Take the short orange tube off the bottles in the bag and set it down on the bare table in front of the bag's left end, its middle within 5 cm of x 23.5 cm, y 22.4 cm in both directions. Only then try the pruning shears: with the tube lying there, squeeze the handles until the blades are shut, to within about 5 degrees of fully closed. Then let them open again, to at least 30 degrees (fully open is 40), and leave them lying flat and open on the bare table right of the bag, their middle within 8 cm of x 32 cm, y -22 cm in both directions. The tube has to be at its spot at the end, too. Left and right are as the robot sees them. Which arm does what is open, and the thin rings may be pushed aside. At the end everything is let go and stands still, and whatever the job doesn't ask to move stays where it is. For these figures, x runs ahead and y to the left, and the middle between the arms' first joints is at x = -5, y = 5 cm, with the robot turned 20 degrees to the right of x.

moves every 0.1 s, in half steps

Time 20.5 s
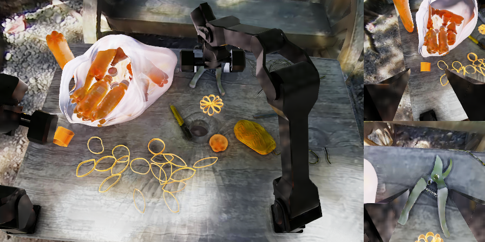C560 R525681397503595532600498498087 L421645333515585550596500471073

R500476500
R501450494
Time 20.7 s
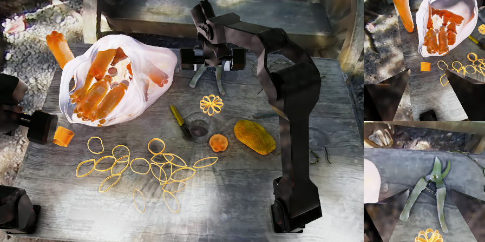C560 R525678397503595532600498498087 L421645333515585550596500471073

R500428490
R500414476
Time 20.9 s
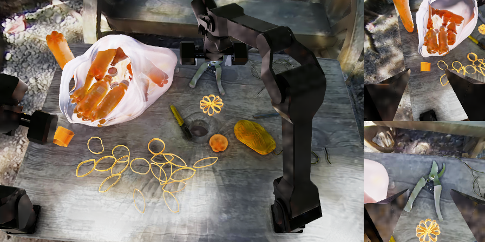C560 R525670395503595532600498498087 L421645333515585550596500471073

R498412466
R498422466
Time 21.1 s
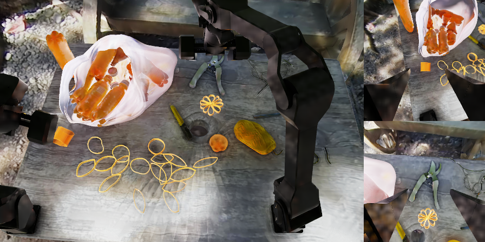C560 R525661392502595532600498498087 L421645333515585550596500471073

R500436474
R499460484
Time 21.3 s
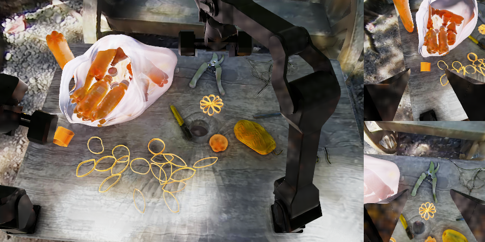C560 R525655390503595533600498498087 L421645333515585550596500471073

R500474490
R501488496
